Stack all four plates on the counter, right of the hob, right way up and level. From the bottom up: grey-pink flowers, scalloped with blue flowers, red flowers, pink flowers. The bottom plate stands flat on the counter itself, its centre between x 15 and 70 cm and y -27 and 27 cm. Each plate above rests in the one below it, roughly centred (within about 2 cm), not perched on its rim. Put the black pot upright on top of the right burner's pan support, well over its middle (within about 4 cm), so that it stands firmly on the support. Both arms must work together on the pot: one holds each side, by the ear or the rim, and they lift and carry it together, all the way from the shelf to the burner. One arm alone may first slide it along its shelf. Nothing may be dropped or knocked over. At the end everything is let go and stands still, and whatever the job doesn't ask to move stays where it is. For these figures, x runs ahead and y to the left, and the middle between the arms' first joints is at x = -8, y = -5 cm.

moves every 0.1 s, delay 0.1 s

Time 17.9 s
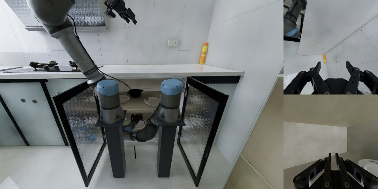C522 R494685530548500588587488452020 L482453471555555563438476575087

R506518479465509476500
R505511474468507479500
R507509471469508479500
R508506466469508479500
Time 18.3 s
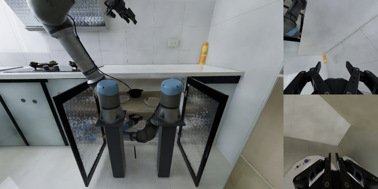C522 R496690521560519578572444458020 L482453471555555563438476575087

R509504464469508479500
R509505462468507479500
R512508461468506479500
R522513466466507484500
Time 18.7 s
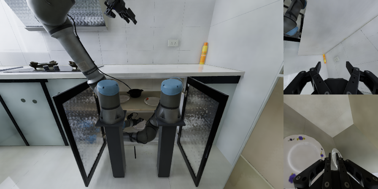C522 R500692508573528562549415481020 L482453471555555563438476575087

R531517470465509489500
R536522480466510499500
R533524485468510506500
R524523493475508511500
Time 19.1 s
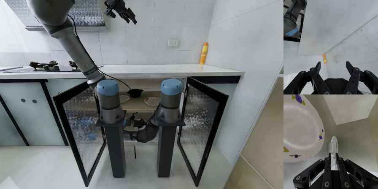C522 R512699499581545538543411514020 L482453471555555563438476575087

R516519495481505510500
R506511498491502506500
R502504499497501503500
hold
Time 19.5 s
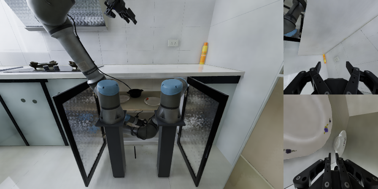C522 R516704498578557525551418526020 L482453471555555563438476575087

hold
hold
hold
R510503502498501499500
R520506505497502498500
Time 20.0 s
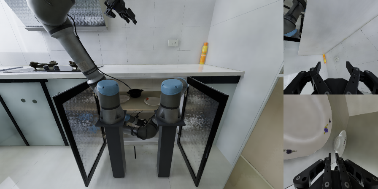C522 R516704498578557525551418526020 L482453471555555563438476575087

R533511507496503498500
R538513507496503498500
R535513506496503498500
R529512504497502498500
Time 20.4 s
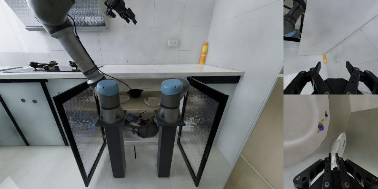C522 R529709501581556519550418528020 L482453471555555563438476575087

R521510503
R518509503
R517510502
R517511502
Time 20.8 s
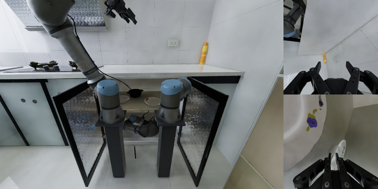C522 R535712502581556518550418529020 L482453471555555563438476575087

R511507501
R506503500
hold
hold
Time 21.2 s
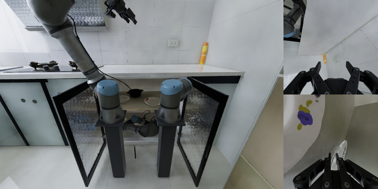C522 R538714503581556518550418529020 L482453471555555563438476575087

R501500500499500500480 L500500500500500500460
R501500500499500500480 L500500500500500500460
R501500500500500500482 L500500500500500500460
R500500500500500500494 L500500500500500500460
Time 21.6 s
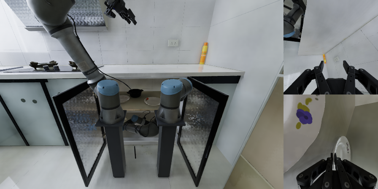C522 R538714503581556518550418529005 L482453471555555563438476575055

R499500500500500500495 L500500500500500500465
R500500500500500500495 L500500500500500500473
L500500500500500500486
hold
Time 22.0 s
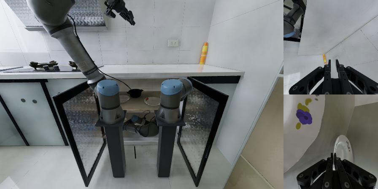C522 R538714503581556518550418529005 L482453471555555563438476575020

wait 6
R498490500 L511507500496501504500
R496480500 L522514501493503508500
R485472497502502504495 L541524500486506515500
R475473494504503507495 L550530499483508518500
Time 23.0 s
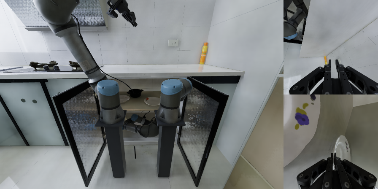C522 R536708502581556518551419528005 L489457471551565557443477579020

R463481478503511508495 L561535497480508522500
R457489464499518506495 L563537496480507524500
R457497450495528500495 L564538494480507525500
R460500447492532495495 L563539492481506524500
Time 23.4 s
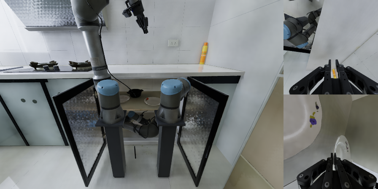C522 R522704491578563502562423516005 L511471470533589532456484589020

R465501442492534491495 L561541488483506523500
R466501439493532492495 L560543486485505523500
R468502436497528494495 L557545482486505522500
R469504435499526496495 L556545481487505522500
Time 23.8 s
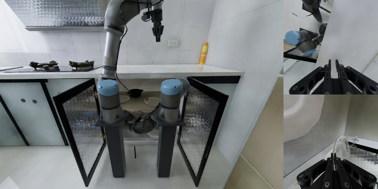C522 R511705468577553464557418498005 L533486466507599510466493594020

R472506440501521498495 L553545476488505520500
R474508444501519499495 L553546474490504519500
R480508457501513500495 L545545463494505515500
R484507467501511500495 L538543455497506512500
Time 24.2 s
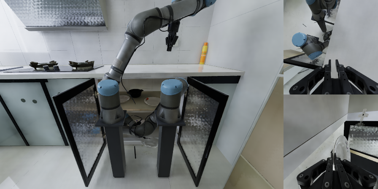C522 R502708447566553447553417483005 L553503457483599497473498596020

R492504484501505500495 L527539444502507508500
R496502493 L523537440505508506500
L518535436507508503500
L516534436506509502500
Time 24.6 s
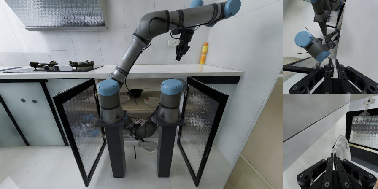C522 R500709443564554444552417480005 L562517436474597503483492598020

L513535436506508501500
L512535437507508500500
L508536437507508499500
L506538437507508498500
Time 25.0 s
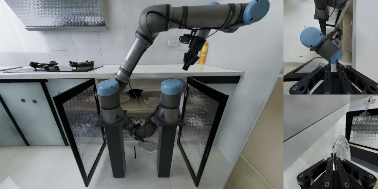C522 R500709443564553445552417480005 L567528416474596512491485599020

L501541438507509498500
L499542440508508497500
L494545443508508497500
L491549446508507497500
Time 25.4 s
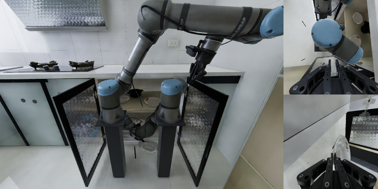C522 R500709443564553445552417480005 L567545391479594525502475597020

L493533468505505499500
L497515486503502500500
hold
hold
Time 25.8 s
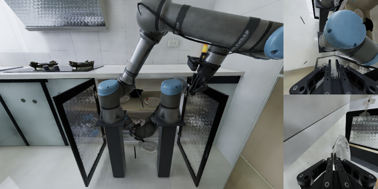C522 R500709443564553445552417480005 L566554383481593531506470595020

hold
L492521484503502500500
L484541468506505500500
L476559459508506500500
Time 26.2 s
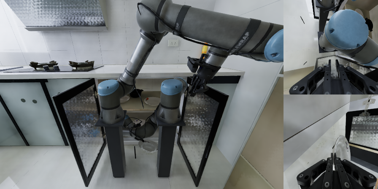C522 R500709443564553445552417480005 L563560378482592534508467594020

L476559462508505500500
L473561466509505500500
L472561468509505500500
L469563474509506499500
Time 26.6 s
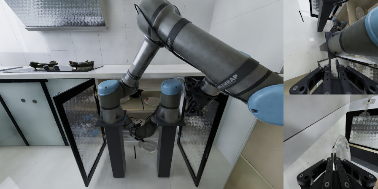C522 R500709443564553445552417480005 L554582364484588545515457589020

L468563478508505499500
L466565487509505498500
L466565494509504498500
L466566504509504497500
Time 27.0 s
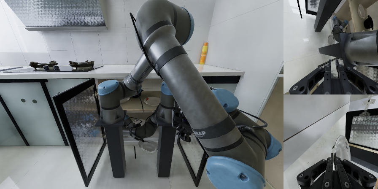C522 R500709443564553445552417480005 L542605358489582555519447583020

L466565509509504497500
L466565514510505496500
L466564516510506496500
L467564521509507496500
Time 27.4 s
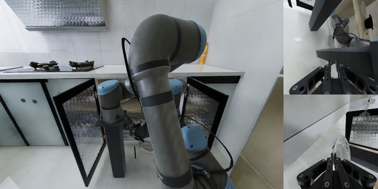C522 R500709443564553445552417480005 L530629362496575565522437574020

L468563524508507495500
L470562529507506494500
L472561532506506494500
L476560537505507494500
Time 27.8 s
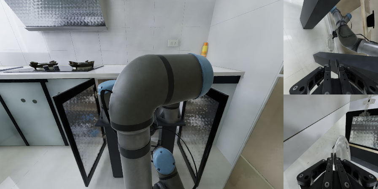C522 R500709443564553445552417480005 L519652371506569572523429566020

L479559539505508493500
L481559542505510492500
L482559542505511492500
L485558544503513493500
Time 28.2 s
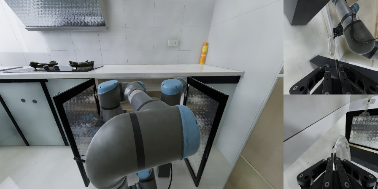C522 R500709443564553445552417480005 L511674386521563575524423559020

L488557545502512494500
L492554544500510496500
L493551543499507497500
L496540534497504498500
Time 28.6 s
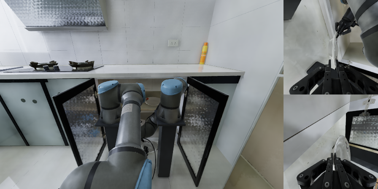C522 R500709443564553445552417480005 L507694402534561572526420555020

L497530527497503499500
R500500500500500500495 L500500500500500500500
R500500500 L500500500
L502476476
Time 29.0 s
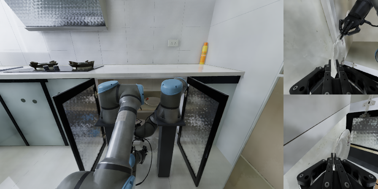C522 R500710445565554446552417480004 L507699406537561570527421555020

R499498497 L502480482
L500497498
hold
hold
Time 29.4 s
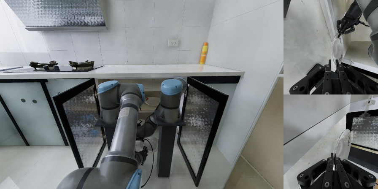C522 R500709444564554445553417480004 L507694401536560571527420554020

hold
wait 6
L498503506495498500500
L496507512491498500500
L495510518489497500500
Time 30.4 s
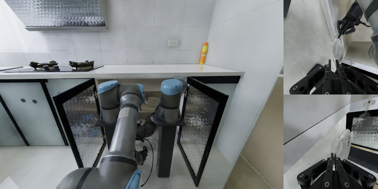C522 R500709444564554445553417480004 L507695403535563569526422557020

L497512519489498500500
L501512518493498500500
L504513515496499500500
L506514512
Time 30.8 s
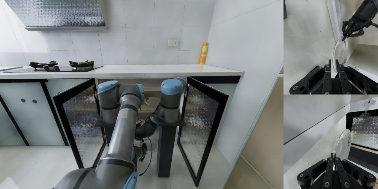C522 R500709444564554445553417480004 L506700410534570563524429567020

L507514512
L505509508
L502504503
hold
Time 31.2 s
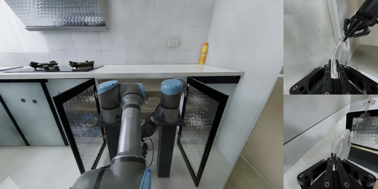C522 R500709444564554445553417480004 L508703413534571562524430567020

hold
hold
L500500501500500500480
L500500500500500500480
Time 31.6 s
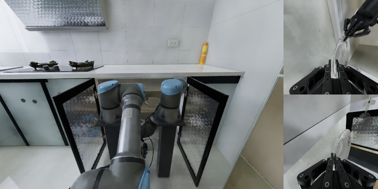C522 R500709444564554445553417480004 L507703413534571562524430567019

L500500500500500500480
hold
L500500500501500500495
L500500500501500500495
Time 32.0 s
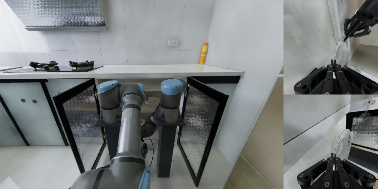C522 R500709444564554445553417480004 L507703413534571562524430567004

hold
hold
hold
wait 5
R501500500500500500516
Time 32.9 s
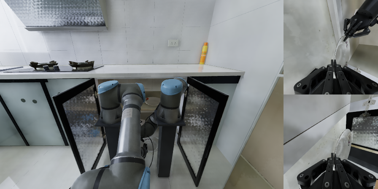C522 R500709444564554445553417480004 L507703413534570563524429567004

R501500500500500500516
R500500500500500500516
hold
hold
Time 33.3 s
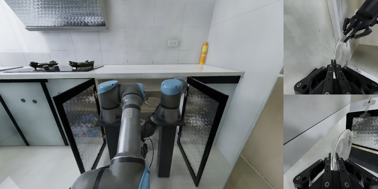C522 R500710444564554445552417480020 L507703413534570563524429567004

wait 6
L506505495
L511509490
L519512488498498496496
L523510490497497492496
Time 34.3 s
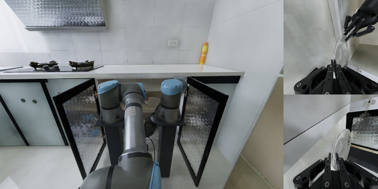C522 R500709444564554445553417480020 L511706411534570563523429567004

L524502499494492486496
L521494505492490482496
L515488505489485481496
L510487500488483482496
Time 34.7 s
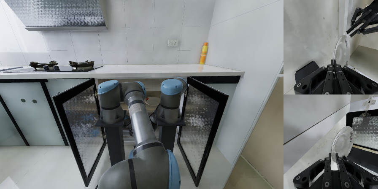C522 R500709444564554445553417480020 L518705412541568561500433574004

L500493492486479486496
L492499486485478489496
L479508476486477494496
L471511471488476498496
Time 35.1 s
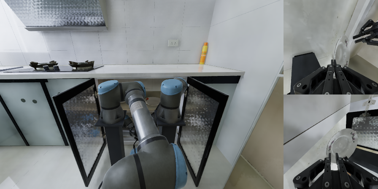C522 R500709444564554445553417480020 L516704408534572560470448580004

L468509461493479501496
L469504457496482503496
L474493453503488503496
L478486453506491503496
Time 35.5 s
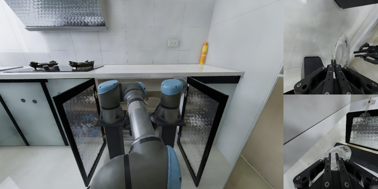C522 R500709444564554445553417480020 L505706393518576562452451573004

R504500510499494503500 L485476453510495503496
R507499520498488506500 L488472454510497503496
R511499537496478511500 L492463451513499502496
R513499545495474513500 L493457447515500502496
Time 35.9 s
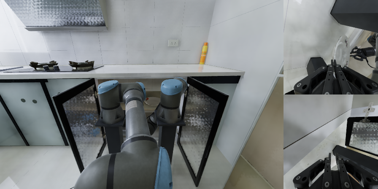C522 R502709450567557452560420490020 L501696377512567573451440563004

R514500552494467513500 L495450445517501501496
R513500551495465512500 L496446446517502502496
R509501547495462509500 L500442449516502501496
R507503541495462507500 L502439451516501502496
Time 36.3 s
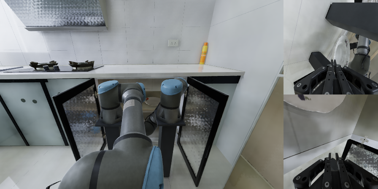C522 R505709466573564475569430519020 L500679360512552585453428551004

R503505534496462502500 L506438454515499502496
R499506531497462501500 L508437455514497503496
R491505526498461498500 L513436457513495504496
R485505523498461496500 L515435458513493504496
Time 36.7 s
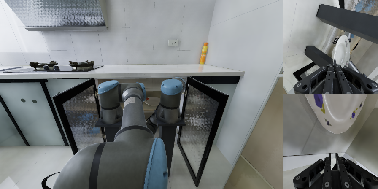C522 R505711481574566512550434557020 L503653342508533594456417533004

R470502524500462498500 L517434463513495505496
R459500526501463502500 L516433465512497505496
R451495527506471510500 L518430472511500505496
R451493525511479515500 L521429476511501505496
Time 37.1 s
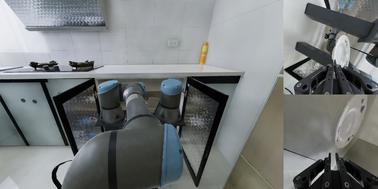C522 R491711489559567545520433572020 L510629329502518598460410517004

R458493518513488516500 L525428485509502505496
R466495511513492512500 L527428490507502506496
R483498503508497505500 L528428497503502506496
R493499501504499502500 L528427500501502506496
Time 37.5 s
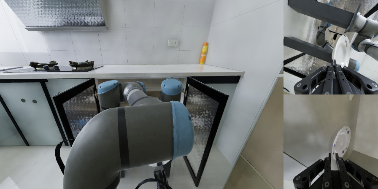C522 R477708494542567561524427564020 L519603325503508600467406509004

L518454502500501503496
L508480501
L500500500
hold
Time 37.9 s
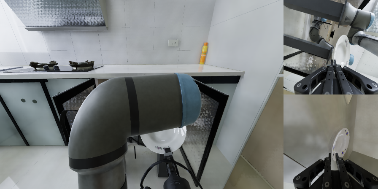C522 R477708494542567562524427563020 L524592326504508600470405509004

hold
R501501500 L509474502500501502496
R501501500 L519448505501502504496
L529428509501503506496
L531429512502503507496
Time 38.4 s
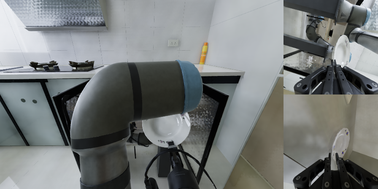C522 R478709494542567562524426563020 L529577328506507600474404508004

L531431517501501507496
L530433522500500506496
L528437531498498505496
L527440538497496505496
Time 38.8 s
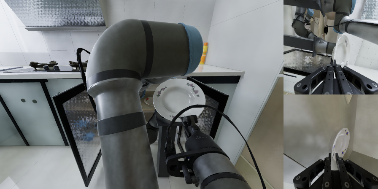C522 R478709494542567562524426563020 L540553335506508600482402509004

L524446549495493505496
L522451554493491504496
L517458561492489503496
L514461564492487503496
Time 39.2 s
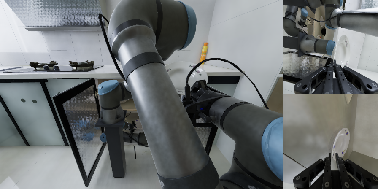C522 R478709494542567562524426563020 L547535354495515599486402514004

L509467569491485502496
L506470570491484502496
L501478572491483500496
L497483574491482500496
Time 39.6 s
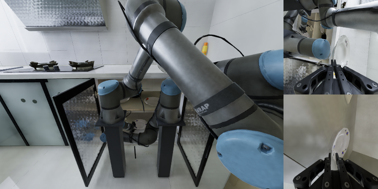C522 R478709494542567562524426563020 L549524379475525593484404522004

L492489575491480499496
L489491575490479499496
L485494574491478498496
L483494574491478497496
